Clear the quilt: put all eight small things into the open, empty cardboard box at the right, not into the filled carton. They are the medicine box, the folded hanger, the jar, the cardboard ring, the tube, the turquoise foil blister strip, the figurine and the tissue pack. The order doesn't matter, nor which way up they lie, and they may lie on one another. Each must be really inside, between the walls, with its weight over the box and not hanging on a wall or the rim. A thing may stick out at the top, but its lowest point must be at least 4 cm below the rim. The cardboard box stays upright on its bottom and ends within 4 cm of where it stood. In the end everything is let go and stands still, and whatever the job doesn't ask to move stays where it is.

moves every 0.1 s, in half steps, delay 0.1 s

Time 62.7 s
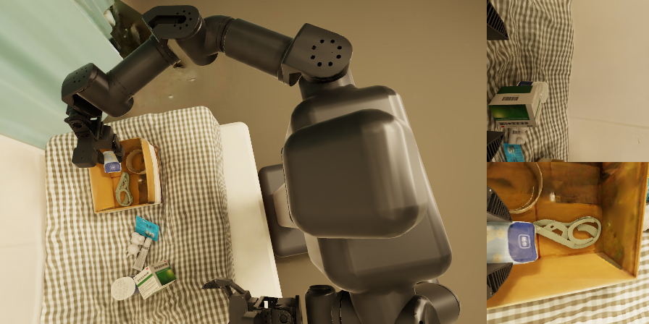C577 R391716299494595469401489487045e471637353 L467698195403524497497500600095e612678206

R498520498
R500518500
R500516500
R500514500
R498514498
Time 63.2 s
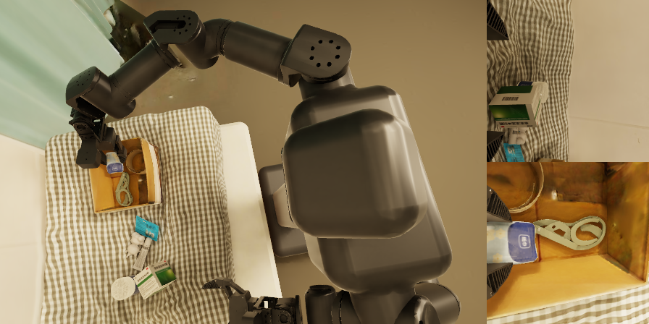C577 R391721299494595468401489487045e471639352 L467698195403524497497500600095e612678206

R498512498
R500508500
hold
hold
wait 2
R500502500502498500514
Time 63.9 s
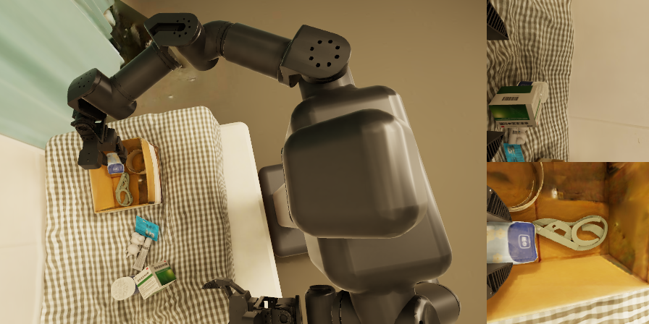C577 R391722299493595468402489487045e471640352 L467698195403524497497500600095e612678206

R500502500500500500511
R502502500500500500508
hold
hold
hold
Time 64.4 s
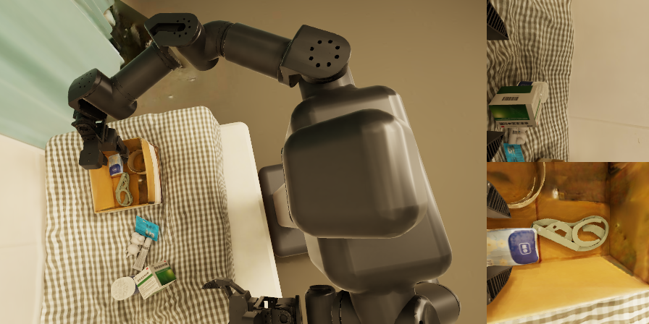C577 R391723299493595469402489486054e471640352 L467698195403524497497500600095e612678206

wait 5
R492470498500502500506
R485442495498506500506
R485410474494516499500
R492398460493526496500
R506418440492524498500
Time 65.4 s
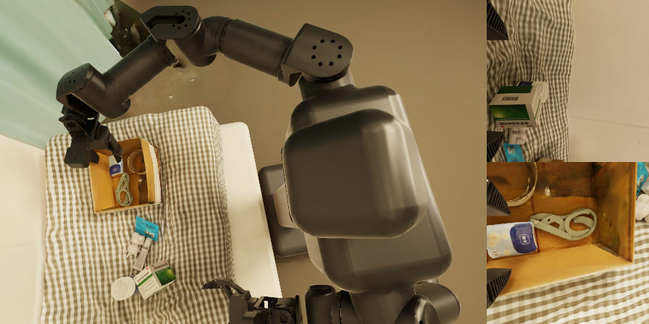C577 R389711297492594468401490496059e470636352 L467698195403524497497500600095e612678206

R517446434492520498500
R526464432493518496500
R526472430493518496500
R529482428493518496500
R533490427495518497500
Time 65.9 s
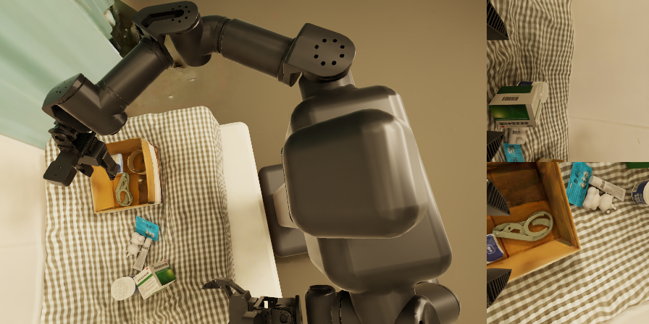C577 R394700282488593465402493517059e469633349 L467698195403524497497500600095e612678206

R522494453496508499500e498520481
R524496454494508499500e498526479
R529502447495518497500
R540498424493518494500
R524496452495510497500
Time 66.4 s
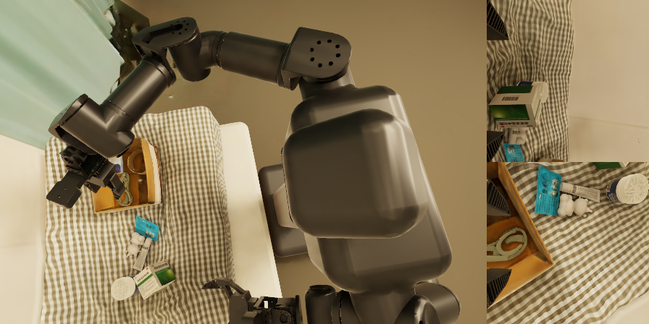C577 R401700268484592464405496531059e468638343 L467698195403524497497500600095e612678206

R521496455495510497500
R525498446495518497500
R538498424491518494500
R526498452493510496500
R524498454493512496500
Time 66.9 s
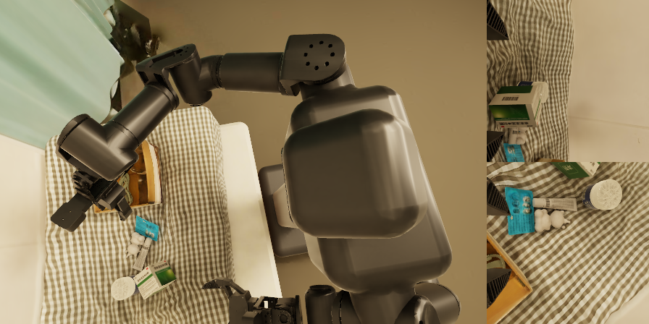C577 R408699254481590462410500544059e468646331 L467698195403524497497500600095e612678206

R527500446495518497500e497498467
R535498429493518494500
R511496464496514497500
R521498457495512495500
R527500448495518497500e508520461
